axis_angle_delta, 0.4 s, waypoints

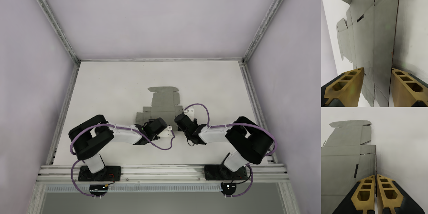R 277 -127 35, 72 4 -69, 1 -100 -4, 1. L 244 32 27, 60 -21 -77, -79 -1 -61, 48. Camera -157 11 955, 49 0 -87, -1 -100 0

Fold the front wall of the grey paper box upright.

right position: -0.3 -0.6 -1.5; rotation: -0.31 -0.94 -0.11 5.5; gripper: 0.0
left position: 0.4 -0.4 0.3; rotation: -0.77 0.40 -0.49 0.7
